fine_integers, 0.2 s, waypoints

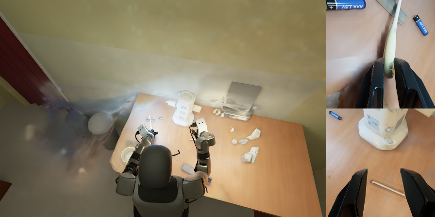R 348 -191 152, 68 28 -68, 37 -93 -1, 38. L 389 77 26, 77 -10 -64, 37 -74 56, 11. Camera -128 -25 1074, 56 3 -83, 5 -100 0
34845,-19118,15174,-26896,-5191,-11796,3799,38942,7713,2551,23890,8548,10681,1088

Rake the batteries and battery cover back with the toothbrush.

34846,-19116,15166,-26885,-5202,-11790,3870,40146,7528,2303,23934,8568,10672,0
